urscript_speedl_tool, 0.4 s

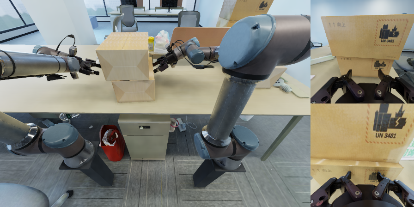R -14 386 755, -86 51 -7, -8 0 100, 87. L -347 362 684, 90 41 12, 13 0 -99, 88. Camera 514, 0 69 72, 100 0 0

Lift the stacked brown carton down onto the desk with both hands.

speedl(in_tool([0.015, 0.009, 0.023, 0.06, 0.00, -0.04]), a=5) # right
rq_move(0) # right
speedl(in_tool([-0.009, 0.008, -0.017, 0.05, -0.01, -0.02]), a=5) # left
rq_move(0) # left
